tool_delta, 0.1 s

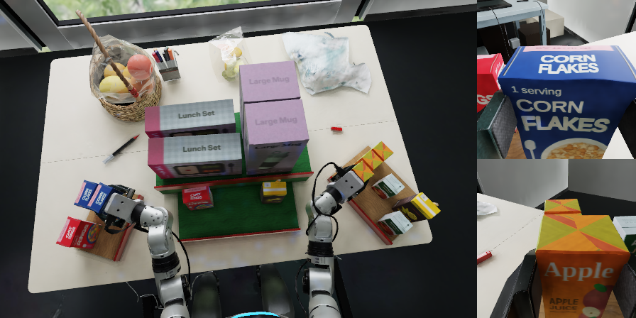R 335 818 223, 79 15 60, 61 -1 -79, 45. L -365 780 143, -92 16 35, 35 0 94, 67. Camera 926, -1 95 31, 100 1 0

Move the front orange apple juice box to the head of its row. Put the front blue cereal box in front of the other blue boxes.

R480491501501502500486 L477505503510502501484
